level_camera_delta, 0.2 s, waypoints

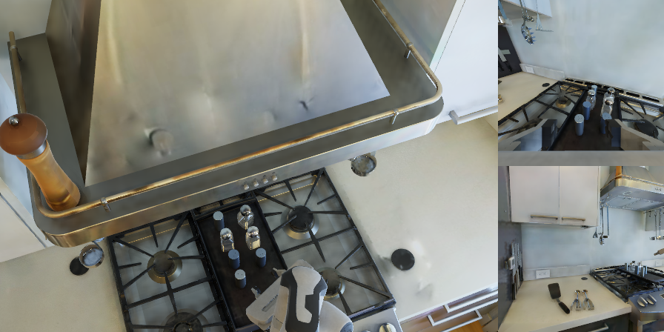R 33 1290 454, -59 51 62, 72 -1 69, 55. Camera 1566, -1 85 53, 100 1 0

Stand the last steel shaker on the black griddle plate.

R500500502500500500499
